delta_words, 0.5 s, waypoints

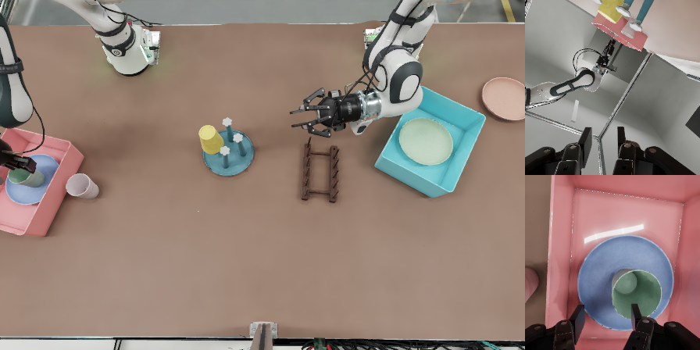R -757 888 354, -14 99 4, -98 -15 14, 52. L 78 739 430, -97 -6 -24, 18 49 -85, 28. Camera 1032, -1 94 34, 100 2 0

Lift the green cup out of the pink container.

R left 14 down 68 near 2 tipnear 1 cw 2 tipright 2 open 1 L right 0 tipaway 0
